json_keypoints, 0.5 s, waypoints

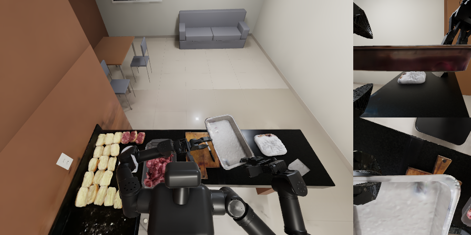R 253 -406 240, 39 30 -87, 85 25 46, 10. L 396 -219 265, 24 -96 -17, 0 18 -98, 82. Camera -96 -4 1180, 62 3 -79, 2 -100 -3
{"right": {"points": [206.8, -441.6, 345.0, 240.6, -409.6, 233.4, 266.2, -401.9, 247.4]}, "left": {"points": [367.3, -104.3, 285.0, 395.9, -210.0, 214.3, 396.1, -227.9, 314.8]}}

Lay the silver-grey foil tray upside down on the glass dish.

{"right": {"points": [207.0, -441.6, 345.1, 245.2, -408.2, 235.9, 262.1, -403.1, 245.2]}, "left": {"points": [375.8, -127.3, 281.4, 404.4, -236.4, 229.9, 404.5, -247.5, 291.5]}}
